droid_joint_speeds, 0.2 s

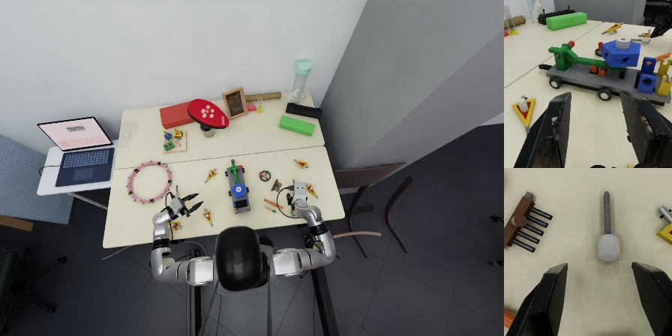R joints -7 -55 -7 -19 95 60 -44, 274 -248 45, 62 -4 -78, -9 -100 -2, 51. L joints -11 60 -4 13 -51 -7 -69, 276 187 121, 49 -86 -14, -87 -49 0, 37. Camera 45 -41 994, 38 -2 -93, -9 -100 -2

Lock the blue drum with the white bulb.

[-0.01, 0.14, -0.14, 0.05, -0.10, 0.19, 0.02, 0.38, 0.00, 0.00, 0.00, 0.00, 0.00, 0.00, 0.00, 0.54]
